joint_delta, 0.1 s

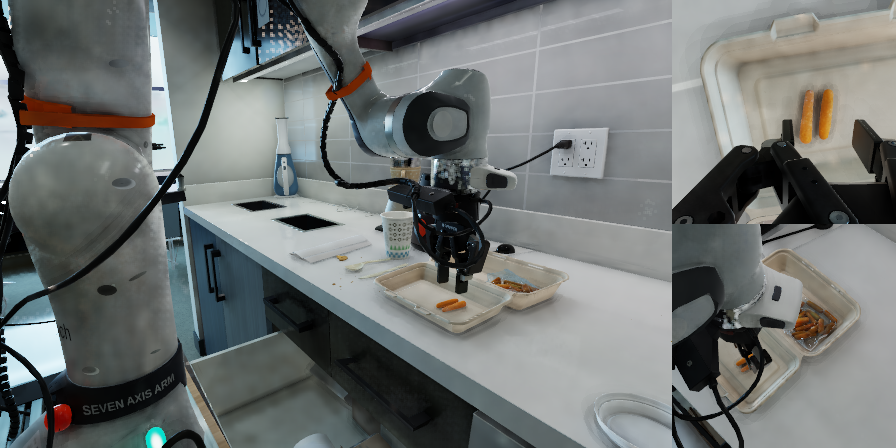R joints -7 5 -2 -136 1 142 5, 497 -73 59, 0 1 -100, 26 97 0, 47. Camera -20 -449 314, 57 79 -23, 81 -59 -3

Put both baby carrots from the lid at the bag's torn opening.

R502511500499500512511501
